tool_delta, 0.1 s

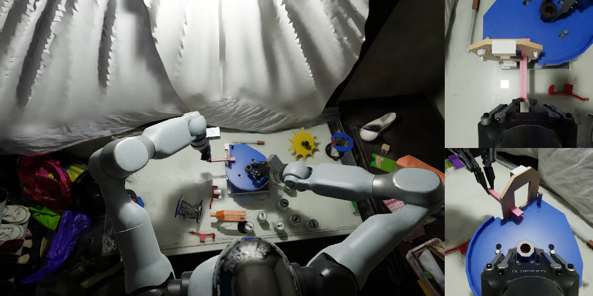R 114 1101 472, -50 75 43, 65 -1 76, 30. L -59 1091 508, 18 98 1, 8 0 -100, 14. Camera 1230, 0 89 46, 100 0 0

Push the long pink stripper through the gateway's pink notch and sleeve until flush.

R500500500500500500470 L508501501500500500486
